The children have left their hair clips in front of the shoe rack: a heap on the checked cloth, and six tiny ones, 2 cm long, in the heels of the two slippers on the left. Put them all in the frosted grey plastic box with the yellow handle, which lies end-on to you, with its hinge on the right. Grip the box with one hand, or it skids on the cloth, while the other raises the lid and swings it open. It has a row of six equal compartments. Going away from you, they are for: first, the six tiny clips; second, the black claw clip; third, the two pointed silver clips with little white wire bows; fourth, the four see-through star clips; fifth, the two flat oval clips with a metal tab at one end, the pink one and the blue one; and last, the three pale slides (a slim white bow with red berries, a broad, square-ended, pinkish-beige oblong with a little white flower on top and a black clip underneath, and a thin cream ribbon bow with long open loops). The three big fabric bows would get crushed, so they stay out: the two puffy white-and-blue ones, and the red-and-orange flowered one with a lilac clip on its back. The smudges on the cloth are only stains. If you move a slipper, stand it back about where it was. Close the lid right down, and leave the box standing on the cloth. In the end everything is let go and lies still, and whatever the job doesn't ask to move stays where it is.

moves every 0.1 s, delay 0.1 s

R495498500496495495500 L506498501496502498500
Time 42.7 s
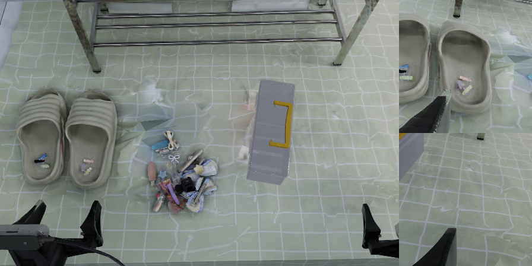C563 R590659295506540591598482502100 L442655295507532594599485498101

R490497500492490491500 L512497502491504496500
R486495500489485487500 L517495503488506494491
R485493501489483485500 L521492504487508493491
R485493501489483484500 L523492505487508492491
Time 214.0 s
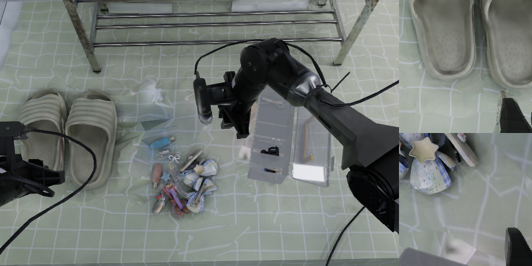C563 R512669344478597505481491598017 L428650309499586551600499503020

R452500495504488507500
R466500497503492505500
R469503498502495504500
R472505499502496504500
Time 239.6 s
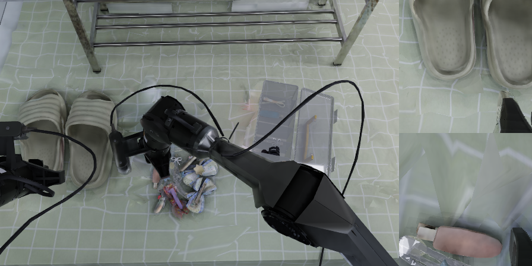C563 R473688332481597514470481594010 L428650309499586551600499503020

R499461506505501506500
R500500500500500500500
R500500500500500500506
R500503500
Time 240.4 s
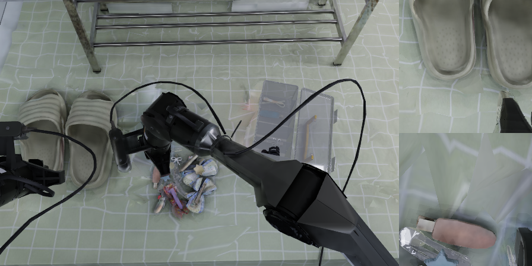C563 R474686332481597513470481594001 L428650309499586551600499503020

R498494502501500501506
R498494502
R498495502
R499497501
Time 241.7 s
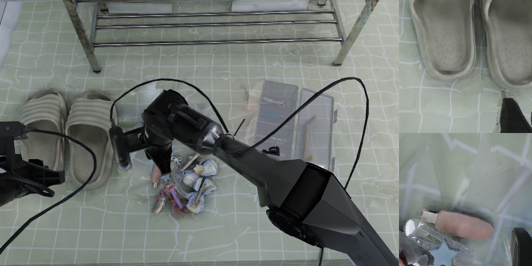C563 R475681332480597514470480593009 L428650309499586551600499503020

R520492510500503500507
R514497507
R512499503499502500514
R509498503499502500514
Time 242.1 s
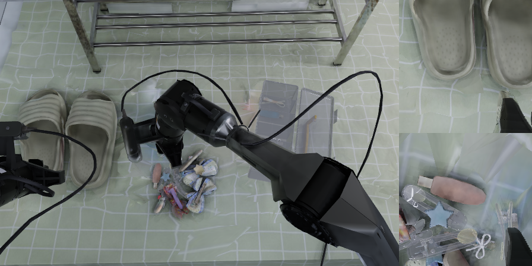C563 R481678334482597514473481594020 L428650309499586551600499503020

R509498503500502500508
R509497503
R509498502499502500500
R508498504
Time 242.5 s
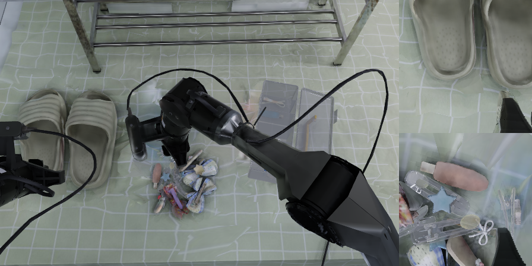C563 R483677334483598514474482595031 L428650309499586551600499503020

R508498504
R507499502
R503499501
hold
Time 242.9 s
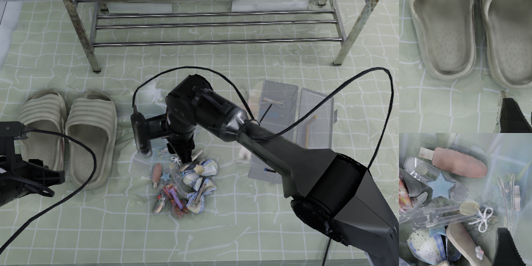C563 R486677335484598513475483595031 L428650309499586551600499503020

hold
hold
hold
hold
hold
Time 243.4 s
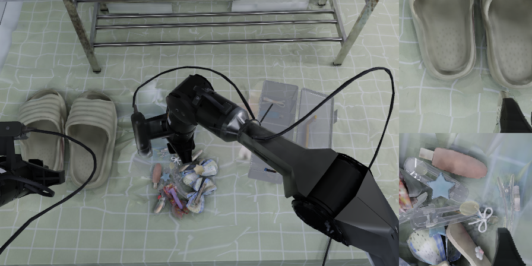C563 R486677335483598513475483595031 L428650309499586551600499503020

hold
hold
hold
R501503501497498502495
R502505502495496505495
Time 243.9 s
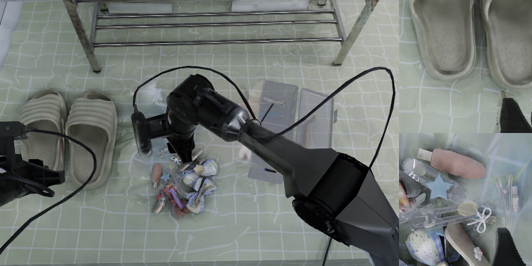C563 R486677335482598513475483595030 L428650309499586551600499503020

R503508503493495506500
R503508502492495506500
R502508502492494507495
R502511500492493507495
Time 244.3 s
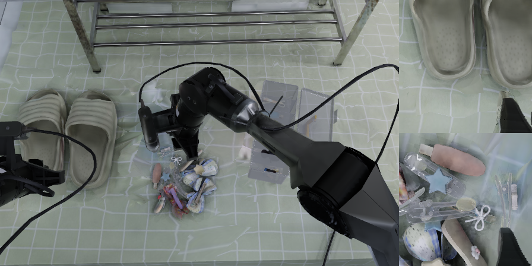C563 R487677337475597506472487595026 L428650309499586551600499503020

R503514500491493506494
R503516499491493505500
R502516498493495502500
R501515497495497500500
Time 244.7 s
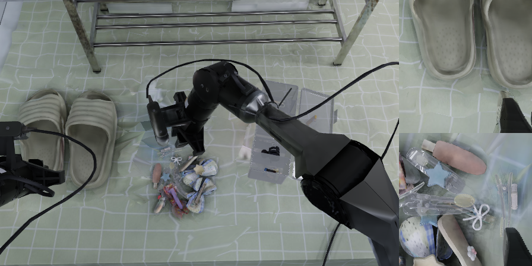C563 R487679338466594497467491594019 L428650309499586551600499503020

R500513496496498499500
R500514496497499498500
R500514497497499498500
R500514497497499497500
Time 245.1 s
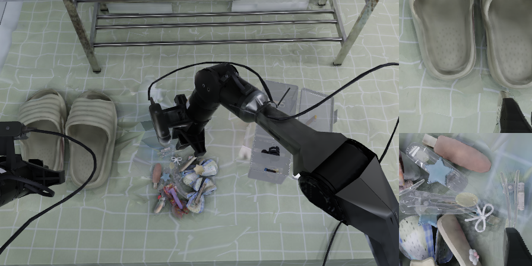C563 R488682338466594494466493594019 L428650309499586551600499503020

R500514497497499497500
R500512497497499498500
R501512496497499498500
R501511496498499498500
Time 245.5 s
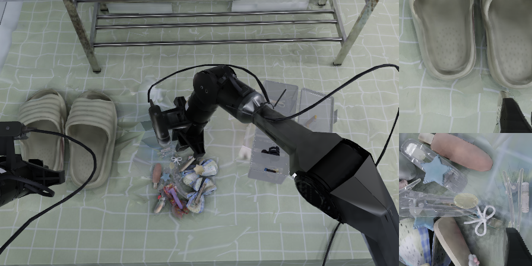C563 R487685338467594493466495594019 L428650309499586551600499503020

R501510496
R501509496
R501509496498499498500
R501509496498500498495
R502509496498500498495
R502508496498500498492
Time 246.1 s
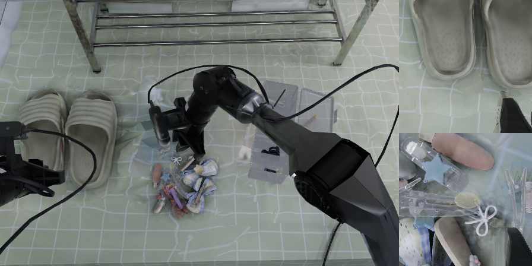C563 R487685338467594493466495594016 L428650309499586551600499503020

R502508497498500498493
R502507497498500499495
R502507498498500499495
R501506498499500499495
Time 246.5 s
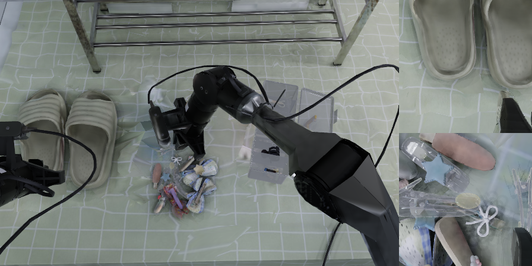C563 R487685338467594493466495594005 L428650309499586551600499503020

R501506498
R502506499
R502505499
R500500500500500500500
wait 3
R500497500
R500495500
R500494500
R500493501500500500520
R500492501500500500520
